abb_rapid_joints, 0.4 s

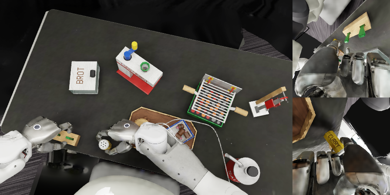R joints 46 -14 5 77 -109 15 15, 255 201 45, -56 43 -71, -61 -79 0, 32, tips -43 -81 200, -40 -123 201, -17 -80 100, 3 -81 93, 21 -87 83. L joints 79 -108 -37 125 -110 -10 -4, 239 334 103, 1 -26 -97, 100 3 0, 29, tips -36 83 198, -34 121 198, -12 80 100, 7 81 93, 26 87 83. Camera 251 30 972, 25 9 -96, 33 -95 0
T_ROB_R: MoveAbsJ [46.0,-14.3,4.6,77.0,-108.9,15.3,14.7], vmax, fine, tool0;
T_ROB_R: g_MoveTo 32.2;
T_ROB_R: Set_thumb [-42.6,-80.6,200.3];
T_ROB_R: Set_index [-40.0,-122.7,201.0];
T_ROB_R: Set_middle [-17.2,-80.0,99.7];
T_ROB_R: Set_ring [3.1,-81.3,93.5];
T_ROB_R: Set_little [21.3,-87.0,82.9];
T_ROB_L: MoveAbsJ [78.8,-108.0,-36.7,125.1,-109.6,-9.5,-3.8], vmax, fine, tool0;
T_ROB_L: g_MoveTo 29.3;
T_ROB_L: Set_thumb [-35.6,83.5,197.8];
T_ROB_L: Set_index [-33.8,121.1,198.2];
T_ROB_L: Set_middle [-12.5,79.7,100.4];
T_ROB_L: Set_ring [7.5,81.5,93.4];
T_ROB_L: Set_little [25.6,87.2,82.6];

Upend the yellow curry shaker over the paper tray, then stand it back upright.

T_ROB_R: MoveAbsJ [46.8,-15.2,5.7,80.4,-107.7,17.4,12.6], vmax, fine, tool0;
T_ROB_R: g_MoveTo 0.0;
T_ROB_R: Set_index [-40.3,-123.3,201.1];
T_ROB_R: Set_middle [-17.1,-79.9,99.8];
T_ROB_L: g_MoveTo 32.0;
T_ROB_L: Set_thumb [-35.5,83.7,197.7];
T_ROB_L: Set_index [-33.6,120.7,198.1];
T_ROB_L: Set_ring [7.5,81.3,93.5];
